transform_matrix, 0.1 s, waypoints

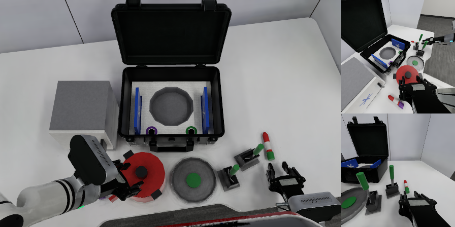R 276 -283 39, 86 0 -50, 0 -100 0, 35. L 276 101 136, 31 -50 -81, -85 -52 0, 49. Camera 107 26 827, 42 -5 -91, -11 -99 0
right matrix: 0.502 -0.002 0.865 0.276 0.000 -1.000 -0.002 -0.283 0.865 0.001 -0.502 0.039; gripper: 0.035
left matrix: 0.418 -0.855 0.307 0.276 -0.693 -0.519 -0.501 0.101 0.587 -0.004 -0.809 0.136; gripper: 0.049

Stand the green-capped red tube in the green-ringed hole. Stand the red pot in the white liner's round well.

right matrix: 0.499 -0.005 0.866 0.291 0.005 -1.000 -0.008 -0.284 0.866 0.008 -0.499 0.030; gripper: 0.034
left matrix: 0.417 -0.855 0.308 0.282 -0.693 -0.518 -0.501 0.093 0.588 -0.004 -0.809 0.123; gripper: 0.050
